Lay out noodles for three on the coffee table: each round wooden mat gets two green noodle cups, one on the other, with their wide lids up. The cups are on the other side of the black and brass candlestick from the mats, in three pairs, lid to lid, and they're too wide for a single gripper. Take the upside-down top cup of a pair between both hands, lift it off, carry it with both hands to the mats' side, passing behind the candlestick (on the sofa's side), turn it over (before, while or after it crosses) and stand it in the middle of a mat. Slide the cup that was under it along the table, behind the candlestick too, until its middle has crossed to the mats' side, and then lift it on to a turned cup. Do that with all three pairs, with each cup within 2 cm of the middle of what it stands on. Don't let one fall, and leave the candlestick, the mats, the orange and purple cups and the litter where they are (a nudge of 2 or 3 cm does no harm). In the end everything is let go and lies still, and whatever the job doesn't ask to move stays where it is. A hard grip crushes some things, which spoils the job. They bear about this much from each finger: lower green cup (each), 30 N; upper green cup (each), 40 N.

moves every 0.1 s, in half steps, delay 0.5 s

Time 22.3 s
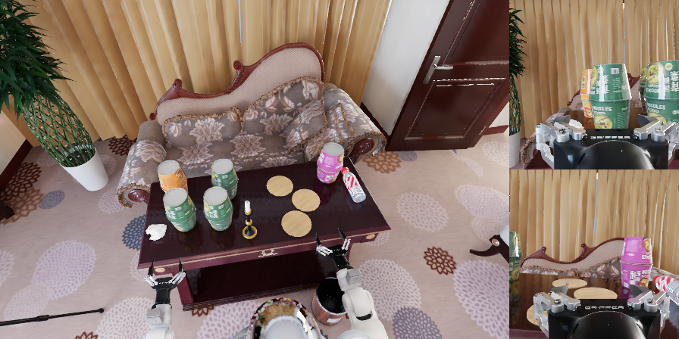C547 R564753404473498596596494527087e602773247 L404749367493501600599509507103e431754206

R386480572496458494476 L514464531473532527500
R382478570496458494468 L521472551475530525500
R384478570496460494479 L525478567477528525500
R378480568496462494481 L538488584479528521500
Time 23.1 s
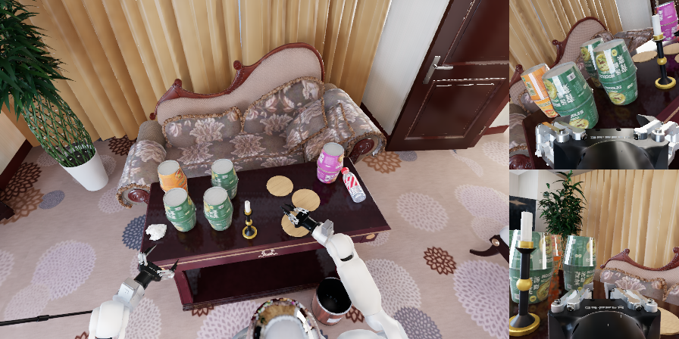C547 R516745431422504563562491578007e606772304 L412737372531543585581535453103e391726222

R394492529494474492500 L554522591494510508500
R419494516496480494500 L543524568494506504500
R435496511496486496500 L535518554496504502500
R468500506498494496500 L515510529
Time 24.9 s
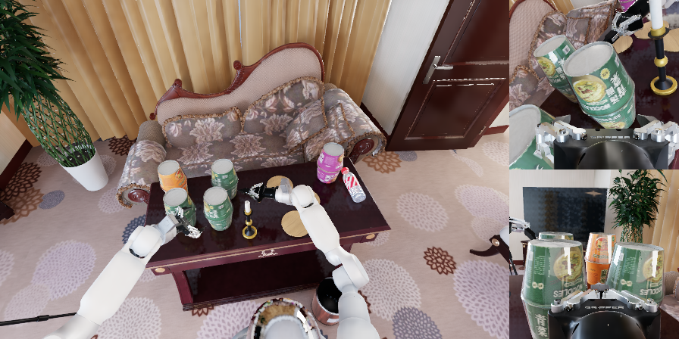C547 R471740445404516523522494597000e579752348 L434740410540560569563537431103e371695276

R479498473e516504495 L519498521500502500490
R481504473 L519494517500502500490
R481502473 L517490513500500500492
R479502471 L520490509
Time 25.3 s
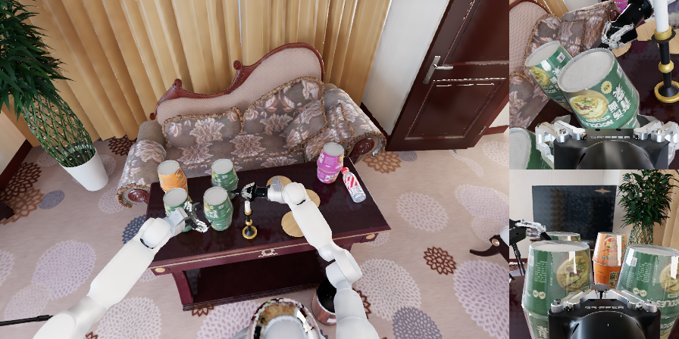C547 R460740442403518517516494598000e574749350 L442742419542560568559538429103e373692285

R477488471 L518476507e505478512
R479474471500494502500 L518464507502504498500e506474508
R479458471502492502500e511480511 L516448507502504496500
R481448473502492502500e513472515 L516438509502504494500
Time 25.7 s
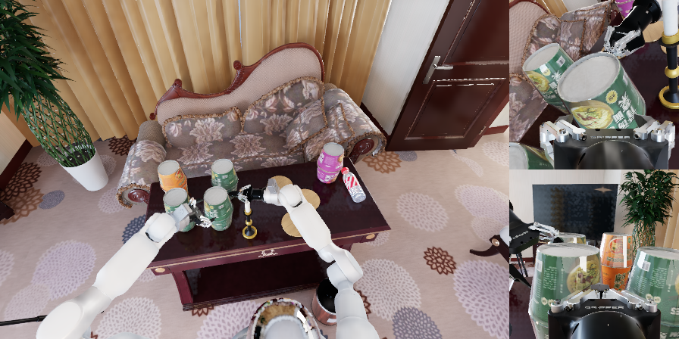C547 R458739439404519519518494598000e575750350 L444743422542561567560538429095e374690290

R479468473502492500500 L516452507
R479486473500494502500 L516470507
R479498471498492502500 L516482503
R479500471498492502500 L516480503
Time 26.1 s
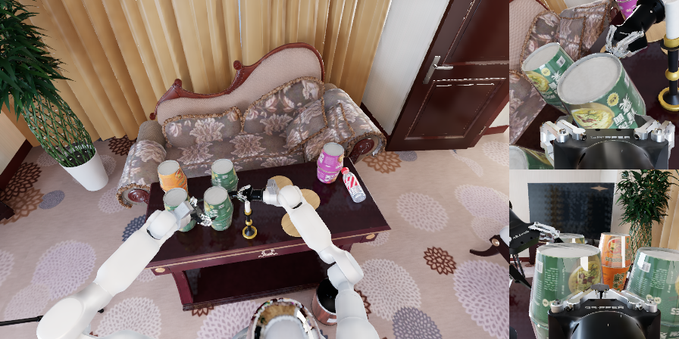C547 R458736439404518520520494598000e576750350 L444740422542562566560535428096e374687291

R479500471498492502500 L516480503
R479498471500492502500 L516480503
R479498471500492502500 L516480503
R479498471500492502500 L516480503
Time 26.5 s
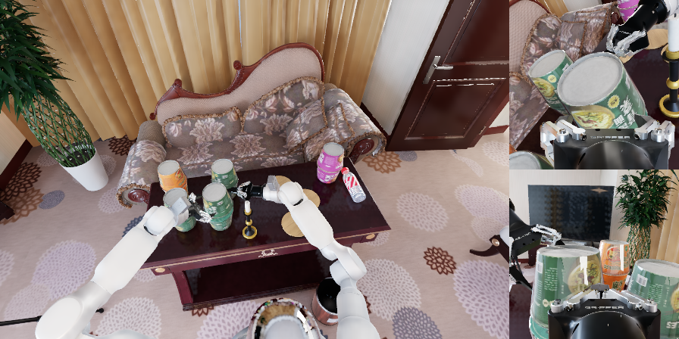C547 R458732439404518521520493598000e578746351 L444736423543562566561535428096e375686291

R489484475500492502500 L520464505510510502500
R499470480500494502500 L524448507516516507500
R509462484 L533440514525522511500
R515462487502496502500 L539444518529526513500
R522474491502498502500 L549454520533530516500
R526480493e530488498 L553462523537534520500
R526488493502498502500e532488496 L555474521537536522500
R524494495504500500500 L555482521535536522500
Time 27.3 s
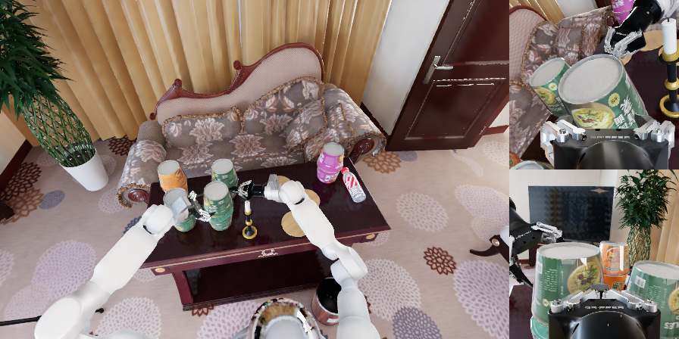C547 R461729440404518521520493598000e580745351 L446731424545558567553543427096e375686292

R524498495 L557488521535534524500
R524498497502498502500 L557494521535534524500
R526502499502500504500 L559496519533536524500
R524504499502500504500 L557500519533536526500
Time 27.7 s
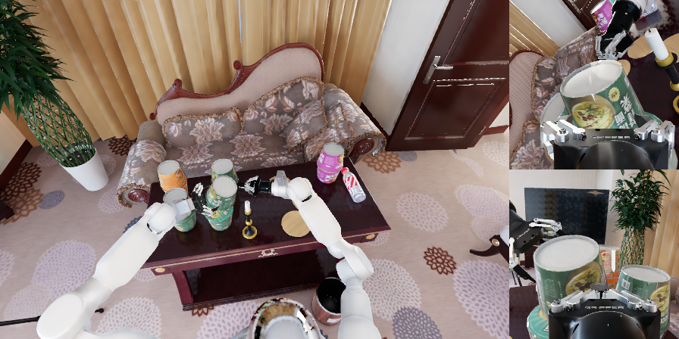C547 R469725443404518524523492597000e585743351 L454725429553548570529567432096e376685295

R524504503502500502500 L557504521533534528500
R524504505502500502500 L559506523533534526500
R528506507502500502500 L561508523533534526500
R526508507502500504500 L559512525531534528500
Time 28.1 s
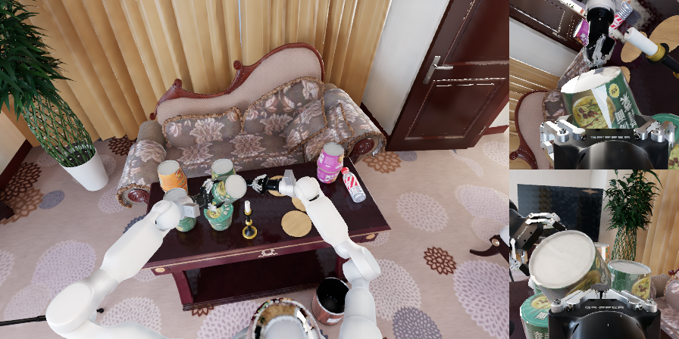C547 R478727446406518528527490596000e590743349 L462724433561542567501585447096e379683301

R528508509502502504500 L559512527531532530500
R527508511502502502500 L559514529533530530500
R529508513502502502500 L561514529533530530500
R529510515502502502500 L563516529533530530500
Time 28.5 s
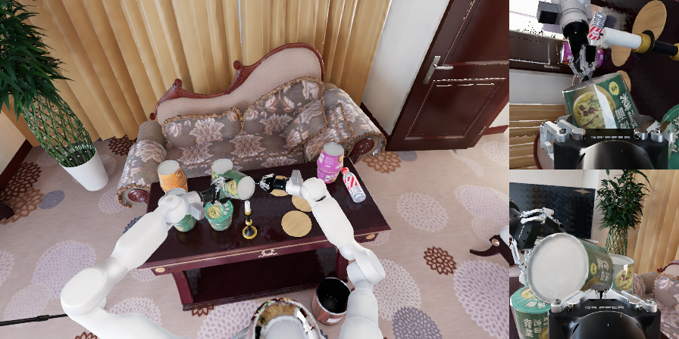C547 R487729451407517533531489594000e593743348 L472726438569539561473592472096e383682310

R531510518502502502500 L564516533533530530500
R531512520502502502500 L564516535533528530500e561482557
R533512522502504502500 L564516539535528530500e565478555
R533514522500504502500 L564514539536528532500
